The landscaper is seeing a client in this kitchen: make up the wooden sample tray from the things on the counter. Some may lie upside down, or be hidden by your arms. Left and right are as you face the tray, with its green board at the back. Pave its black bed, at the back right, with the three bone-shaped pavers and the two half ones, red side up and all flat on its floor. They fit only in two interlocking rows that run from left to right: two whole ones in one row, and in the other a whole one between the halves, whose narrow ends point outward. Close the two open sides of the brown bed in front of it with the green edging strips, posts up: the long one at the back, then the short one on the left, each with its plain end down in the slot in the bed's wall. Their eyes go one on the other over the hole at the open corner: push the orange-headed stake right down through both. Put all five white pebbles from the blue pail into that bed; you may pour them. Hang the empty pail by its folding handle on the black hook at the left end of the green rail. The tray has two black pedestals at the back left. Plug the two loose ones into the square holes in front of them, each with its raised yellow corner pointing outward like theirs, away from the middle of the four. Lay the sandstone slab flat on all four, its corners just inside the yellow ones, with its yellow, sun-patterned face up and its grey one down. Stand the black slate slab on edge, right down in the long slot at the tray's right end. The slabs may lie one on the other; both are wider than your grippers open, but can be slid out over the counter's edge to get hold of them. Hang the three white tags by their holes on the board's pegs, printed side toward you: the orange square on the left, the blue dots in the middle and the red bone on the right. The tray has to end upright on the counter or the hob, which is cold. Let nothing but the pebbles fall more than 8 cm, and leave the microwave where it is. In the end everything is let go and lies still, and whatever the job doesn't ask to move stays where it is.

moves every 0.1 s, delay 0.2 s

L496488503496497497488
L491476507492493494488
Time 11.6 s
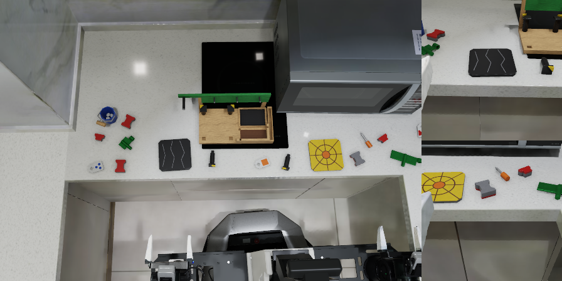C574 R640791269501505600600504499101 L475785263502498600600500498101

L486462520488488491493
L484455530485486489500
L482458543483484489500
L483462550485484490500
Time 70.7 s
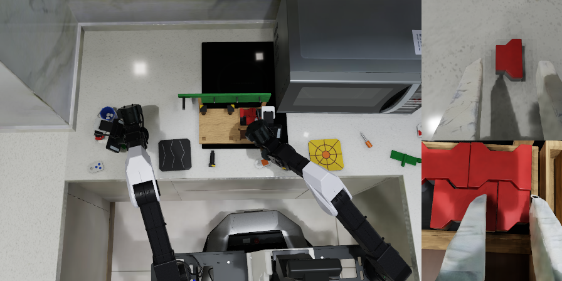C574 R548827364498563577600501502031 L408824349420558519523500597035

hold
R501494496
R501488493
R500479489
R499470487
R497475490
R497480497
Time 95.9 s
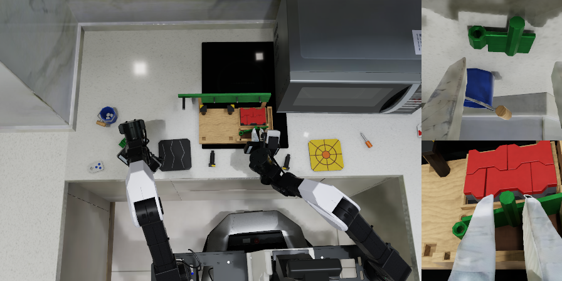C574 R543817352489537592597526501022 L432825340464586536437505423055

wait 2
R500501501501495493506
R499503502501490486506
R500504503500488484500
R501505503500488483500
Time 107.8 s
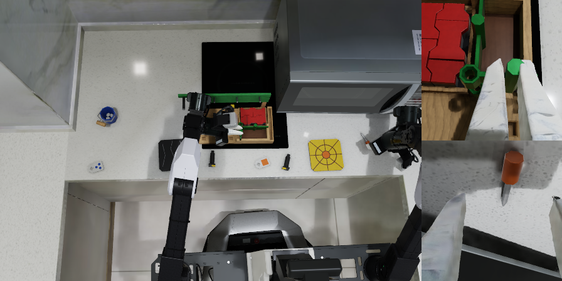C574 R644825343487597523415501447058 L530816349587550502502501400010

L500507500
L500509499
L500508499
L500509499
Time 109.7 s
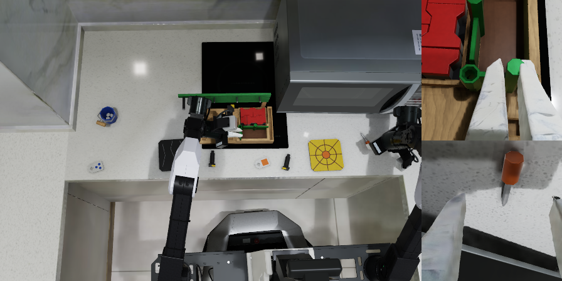C574 R644825343487597523415501447058 L529822349587550502502502400011

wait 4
L500502500500501500514
L500502500500501500510
L500501500500500500507
hold
hold
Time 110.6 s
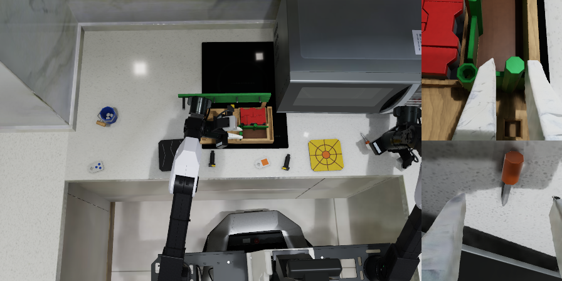C574 R644825343487597523415501447058 L530822349587549501501501400020

hold
hold
hold
L496492500
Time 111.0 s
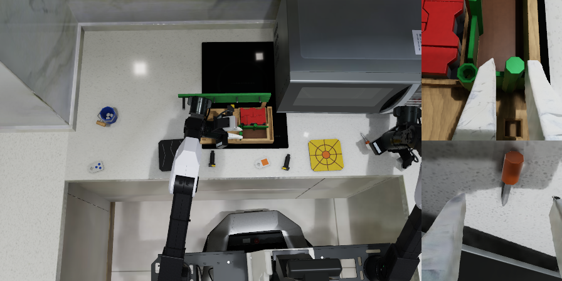C574 R644825343487597523415501447058 L530822349587550502501501400020

L492487500
L488481501
L485475503
L490481503
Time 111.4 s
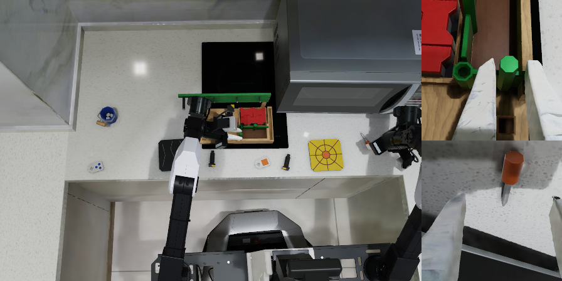C574 R644825343487597523415501447058 L528821348586551500500499400020

L496490503
L499495501
L500496501
L500496501
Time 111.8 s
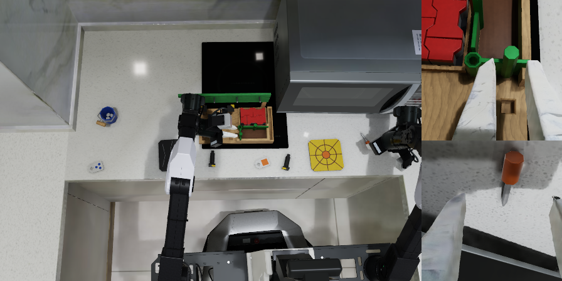C574 R644825343487597523415501447058 L525817349586551501502500400020

L500496501
L500497501
hold
hold
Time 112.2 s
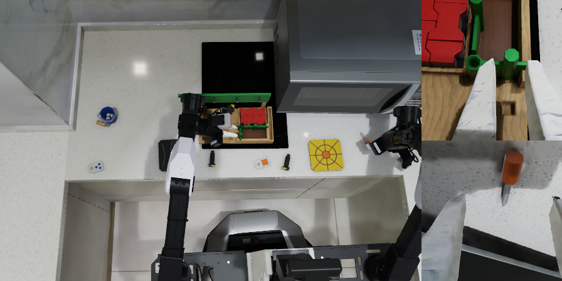C574 R644825343487597523415501447058 L525816349586551501501501400020

hold
hold
R499509500500502500482
R499518500500504500482
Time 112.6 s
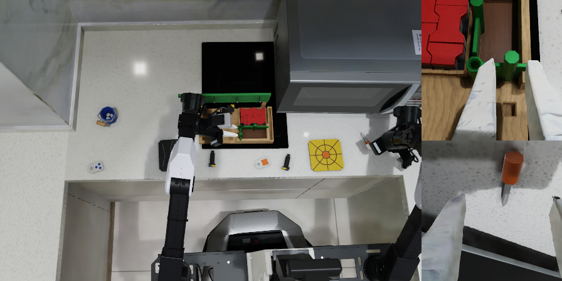C574 R644825343487597523415501447058 L525816349586550502501501400020

R499522499499504500489
R499520499
R499516500
R499515501
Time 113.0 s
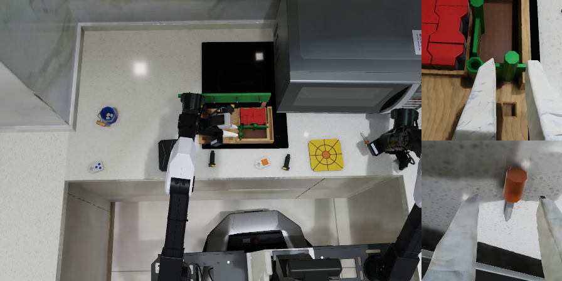C574 R644831343488596524413501450040 L525816349586550502501501400020

R499509500
R500505499
hold
hold
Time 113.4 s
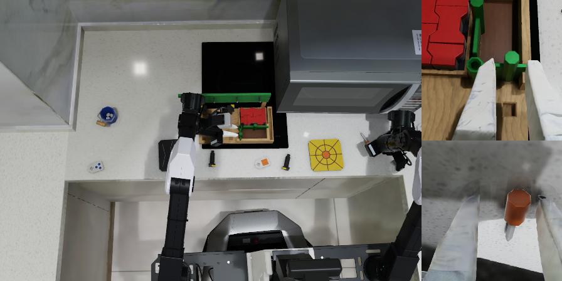C574 R644835343488596523413501450040 L525815349586550502501501400020

R500500500500501500460
R500500500500501500460
R500500500500501500475
R500500501500500500487
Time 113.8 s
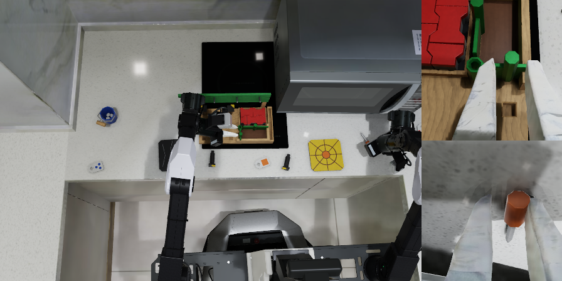C574 R644835343488596523413501451019 L525815349586550502501501400020

R500500500500500500487
R500500500500500500487
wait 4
R498488501500499499490 L487499499500496504540
R496476501501497498490 L475497499499491508540
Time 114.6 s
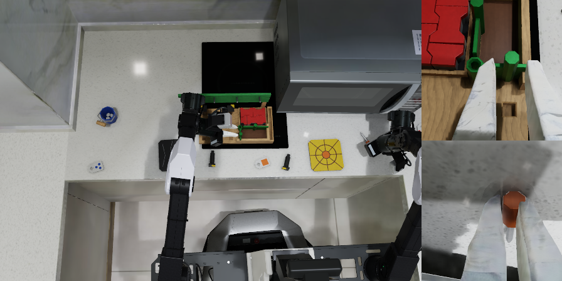C574 R644835343488596523413501451013 L525815349586550502501501400020

R477469502504484490490 L455492500499483513540
R459465505508471483490 L443489500501478516540
R441466506510463480490 L437487498501474517528
R438469507511461478490 L436488497500473516511
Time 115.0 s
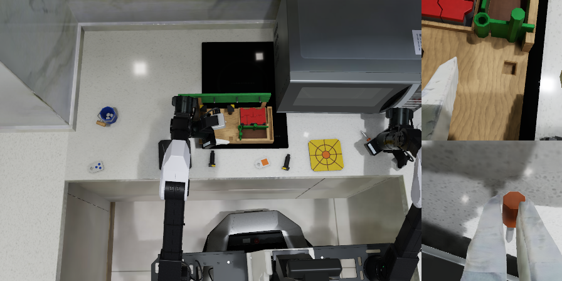C574 R638827345497596527425516436013 L510815349575564517521501402083

R436471509513462478490 L436489496501472514500
R436471511513463478490 L435490497502470514500
R436474511513463478490 L436493498502468514500
R436476513514464478490 L437495501503466513500
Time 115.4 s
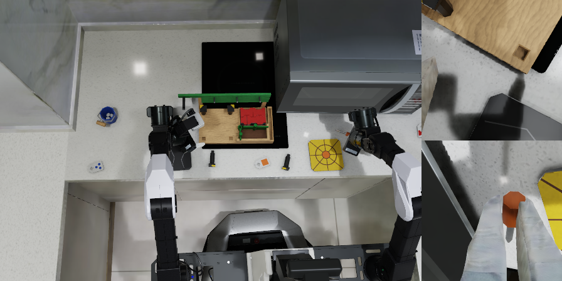C574 R616816347510589544477545413013 L484811348546578542557510418094

R435479512514467478490 L438500504504462513500
R434482511514468478490 L440503506505460513500
R433488509513470477490 L448505509509460511500
R434492508513472476490 L454507511512460510500
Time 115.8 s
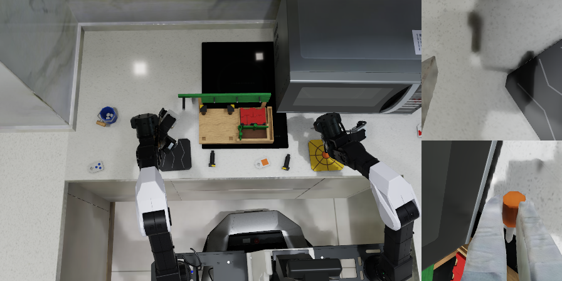C574 R593806353511574567536560428013 L459810349502581559587527460094

R432496506513473476490 L462510512515461508500
R432499504513475476490 L469514514517462507500
R432504503513478475490 L477520515520464505500
R433507504513480474490 L481521517524466505500
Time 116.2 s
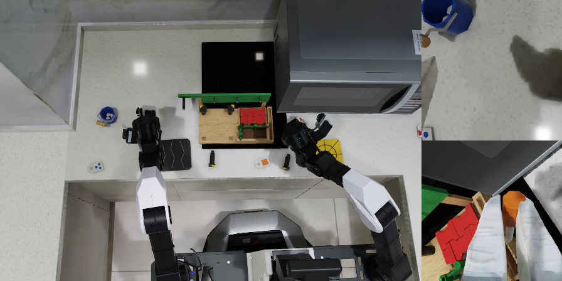C574 R569801355506554584578550462013 L440810354454563562588541524094

R433510505512482474490 L482523519527468505500
R434512507512485475490 L482525521529469505500
R439515507511488477490 L482523521530472504500
R445519505510490480490 L482520521529476504500
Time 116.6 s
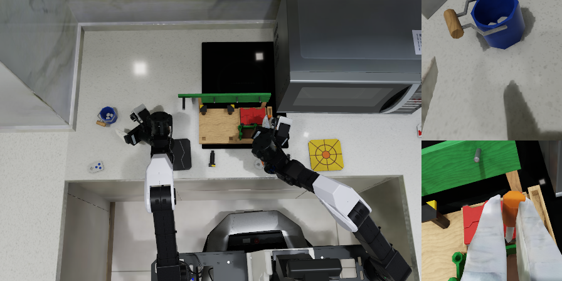C574 R544799358501534594597521491013 L430817360421536549559526576094

R465525501505494488490 L483515515521484503500
R482530498501498496490 L484512511513491501500
R493525497 L484509506507495501500
R495517498 L482504504503498501500
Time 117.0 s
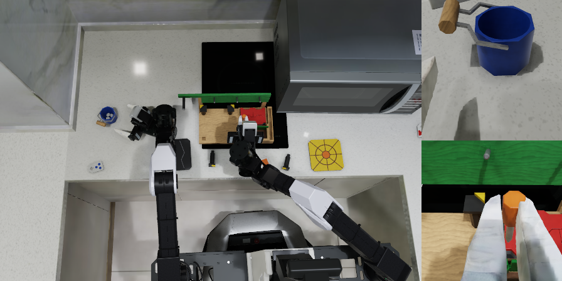C574 R529805357498525597600504501013 L424825366409519537538503592094

R497508499 L487502501
R499503499 L494502500
hold
hold
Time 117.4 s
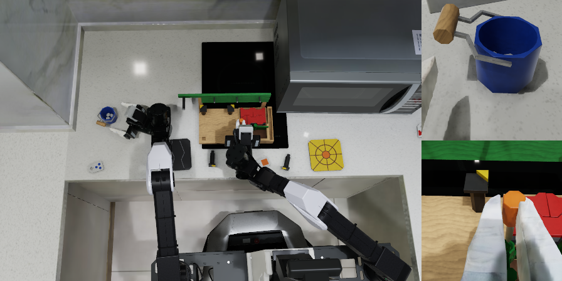C574 R528810357499525597600503501013 L419824367408517535536501593094

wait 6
R500503500499500499490
R501506500498500498490
R502506500498500498490
R502507500
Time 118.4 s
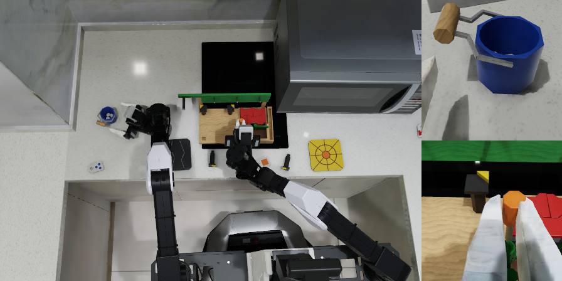C574 R528809358499525597600503501013 L419825367408517535536500593094

R502510500
R501511500
R501512500
R501511500
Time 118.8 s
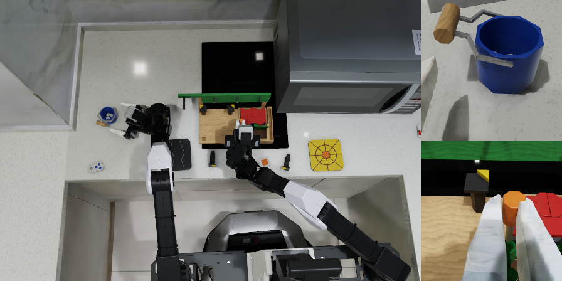C574 R528811358499525597600502501013 L419825367408517535536500593094

R501509500
R501509500
R500509500
R500509500
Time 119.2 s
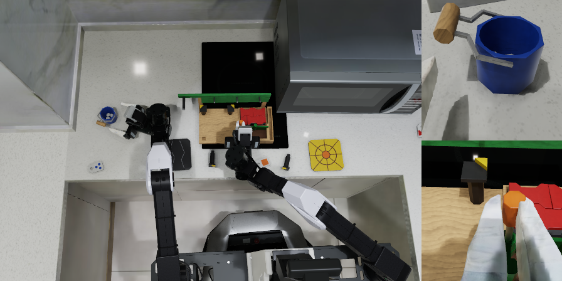C574 R529814357499526597600502501013 L419825367408517535536500593094

R500509500
R500509500
R500509500
R500510500
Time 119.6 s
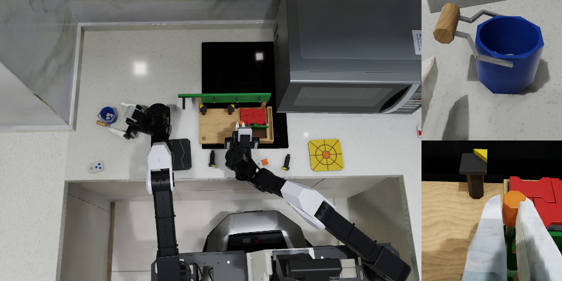C574 R529817357499526597600502501013 L419825367408517535536500593094

R500510500
R500510500
R500509500
R500509500
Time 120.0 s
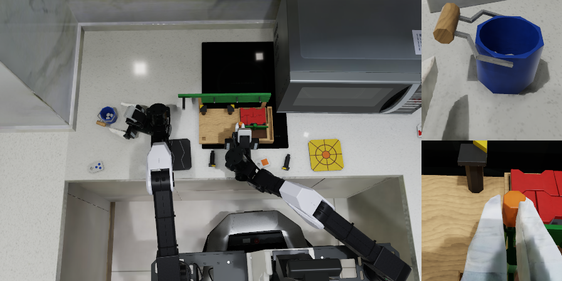C574 R529819358499526597600502500013 L419825367408517535536500593094

R500509500
R501508500
R501507501
R501507500
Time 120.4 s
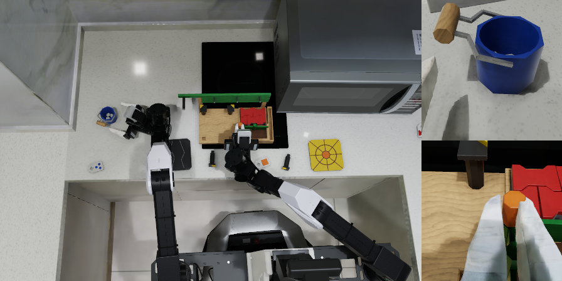C574 R528820357499525597600502500013 L419825367408517535536500593094

R501507500
R501507500
R501506501
R500506500
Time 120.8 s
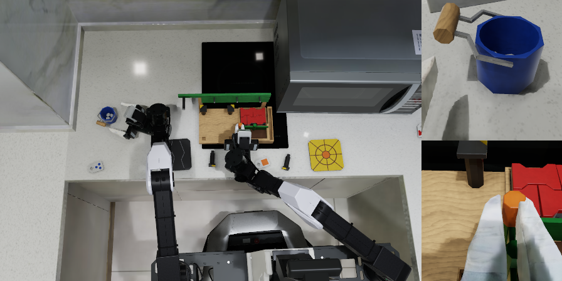C574 R528821357499525597600502500013 L419825367408517535536500593094

R500505500
R500505500499499499514
R500505500499499499510
R500505499499500499507
R501497500
R501497500
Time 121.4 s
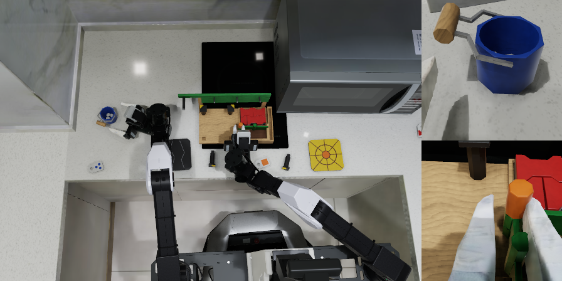C574 R528823357498526596600502502022 L419825367408517535536500593094

R501498500
R501498500
R501498500
R500495496
R500493491
R499490485
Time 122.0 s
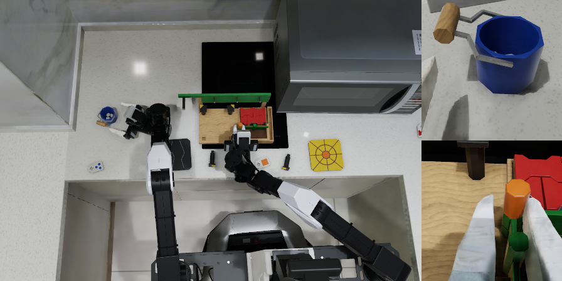C574 R529823357499526596600501501022 L419825367408517535536500593094

R497486479
R495482478501499503500
R495479480502499504500
R496482489502499503500
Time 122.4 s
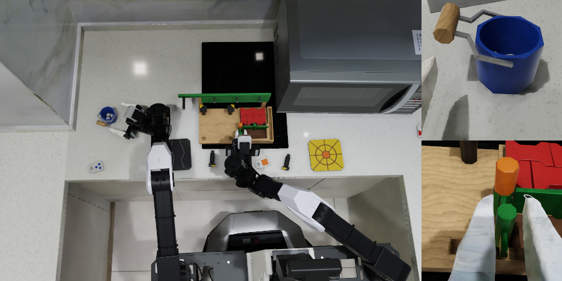C574 R530822350500529596600498500022 L419825367408517535536500593094

R496487497502499503500
R497492500502500503500
R498495500
R498496501
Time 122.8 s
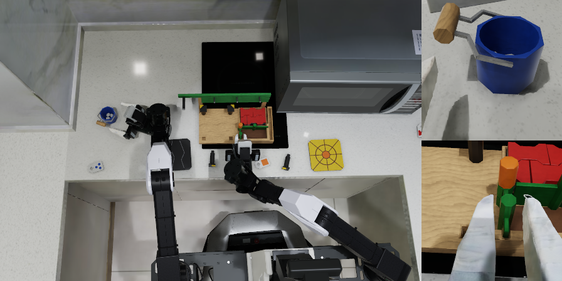C574 R529819347499528596600499501022 L419825367408517535536500593094

R498496501
R498497500
R499498500
hold
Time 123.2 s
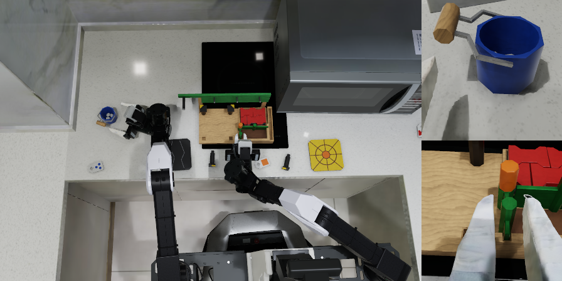C574 R529818348499527596600500501022 L419825367408517535536500593094

hold
hold
hold
L491504503501500500482
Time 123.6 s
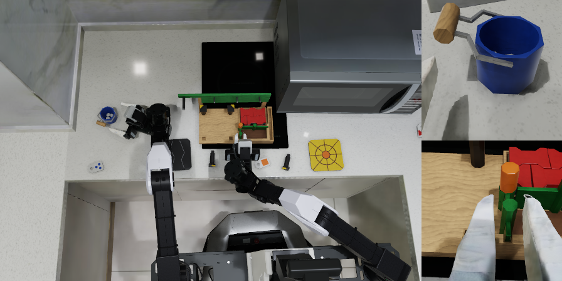C574 R529818348499527596600501501022 L419825367408517535536500593094

L481507506501501500482
L478510506500501500490
L479509503
L485506505
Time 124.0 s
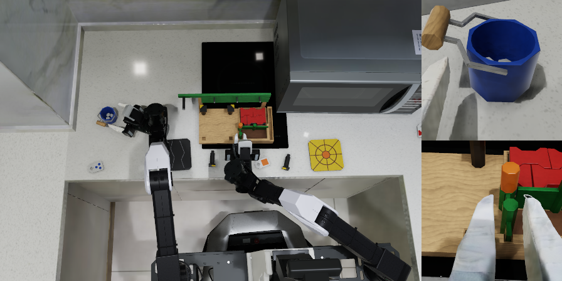C574 R529818348499527596600501501022 L415827369409517537537500593077

L488505505
L492503503
L496502500
hold
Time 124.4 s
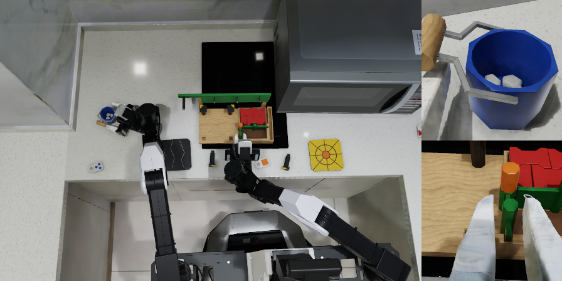C574 R529818348499527596600501501022 L410828371409516537537499593077

hold
L500500500499500500460
L500500500499500500460
L500500500500500500460
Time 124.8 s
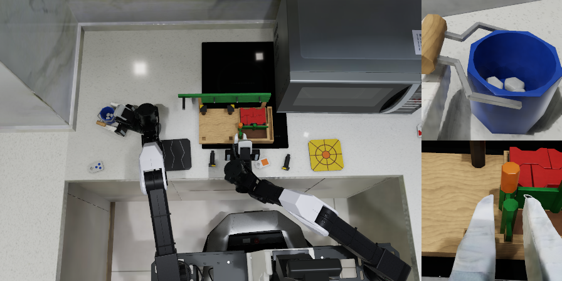C574 R529818348499527596600501501022 L410829371409516537537499593061

L500500500500500500460
L500500500500500500460
L500500500500500500460
hold
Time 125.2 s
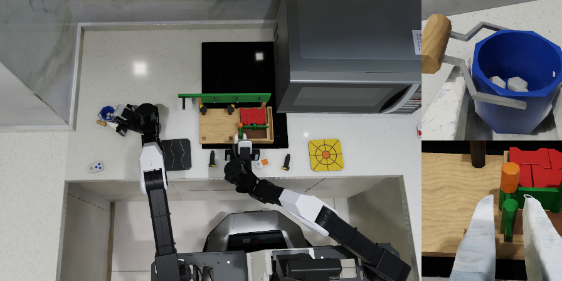C574 R529818348499527596600501501022 L410829371408516537537499593050

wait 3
L500493501499506498490
L500485501498513496490
L500488500498525494490
L499491499499533493490
L495495494500535496490
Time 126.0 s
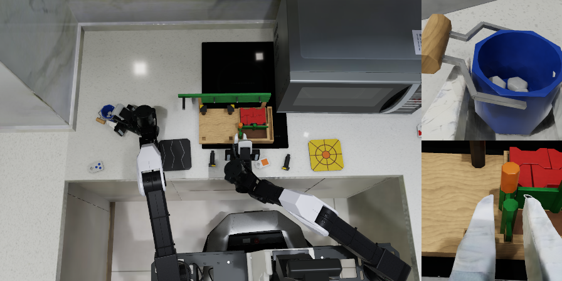C574 R529818348499527596600501501022 L412827374421523556558499582050

L494496493501536498490
L495497494504536501490
L494495495506535503490
L493499496506528504490
